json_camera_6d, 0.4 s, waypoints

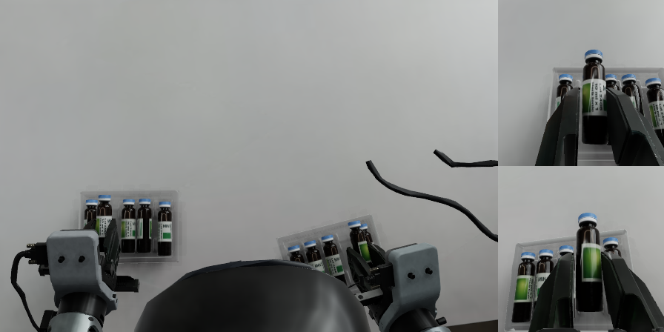R 136 105 662, -33 -59 74, 94 -16 29, 18. L -177 74 667, 1 -70 71, 100 1 0, 18. Camera 723, 0 -18 -98
{"right": {"position": [0.136, 0.105, 0.662], "rotation": [0.055, -0.789, -0.612, 0.943, -0.161, 0.292], "gripper": 0.018}, "left": {"position": [-0.177, 0.074, 0.667], "rotation": [0.008, -0.712, -0.702, 1.000, 0.010, 0.001], "gripper": 0.018}}

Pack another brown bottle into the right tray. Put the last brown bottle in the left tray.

{"right": {"position": [0.133, 0.114, 0.660], "rotation": [0.054, -0.790, -0.610, 0.932, -0.179, 0.315], "gripper": 0.004}, "left": {"position": [-0.179, 0.075, 0.667], "rotation": [-0.005, -0.705, -0.709, 1.000, -0.011, 0.004], "gripper": 0.003}}
